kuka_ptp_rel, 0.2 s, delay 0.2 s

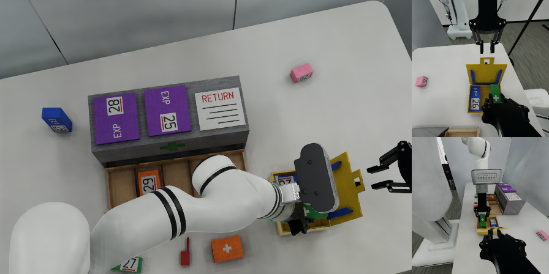R joints 22 71 -105 -42 -62 -94 64, 288 -291 158, 5 75 -66, 100 -7 0, 21. L joints -82 -115 149 56 89 42 -150, 269 -171 77, -4 -49 -87, -100 8 0, 28. Camera 164 37 900, 33 -7 -94, -22 -98 0

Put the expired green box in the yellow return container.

R: GRIP(21.5)
L: PTP_REL {A1 0.31, A2 -1.85, A3 -0.37, A4 -3.05, A5 -0.79, A6 -0.14, A7 3.04}
L: GRIP(22.0)
